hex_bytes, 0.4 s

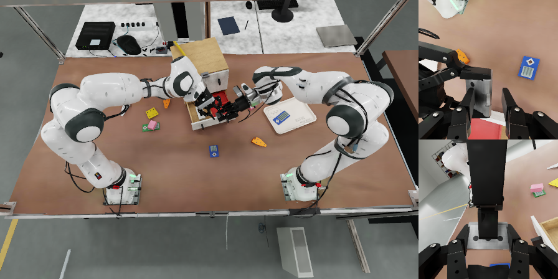R 36 931 557, -87 31 -37, -20 46 86, 54. L 24 921 559, 48 82 -31, -85 35 -40, 39. Camera 1192, -2 91 41, 100 2 0

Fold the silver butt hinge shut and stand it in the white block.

80D80A7F6800800800D768007F58047F97FE802B79
